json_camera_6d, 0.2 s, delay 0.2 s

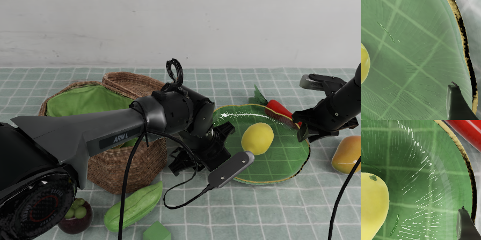R 288 35 689, -22 51 83, 98 9 20, 21. L 57 88 634, 22 47 85, -80 58 -12, 22. Camera 526, 1 -74 -67
{"right": {"position": [0.288, 0.035, 0.689], "rotation": [-0.030, -0.858, 0.513, 0.975, 0.087, 0.203], "gripper": 0.021}, "left": {"position": [0.057, 0.088, 0.634], "rotation": [0.554, 0.661, -0.506, -0.804, 0.583, -0.119], "gripper": 0.022}}

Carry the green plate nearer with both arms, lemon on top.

{"right": {"position": [0.283, 0.028, 0.683], "rotation": [-0.046, -0.855, 0.517, 0.975, 0.076, 0.211], "gripper": 0.000}, "left": {"position": [0.059, 0.076, 0.627], "rotation": [0.562, 0.661, -0.498, -0.797, 0.594, -0.110], "gripper": 0.000}}
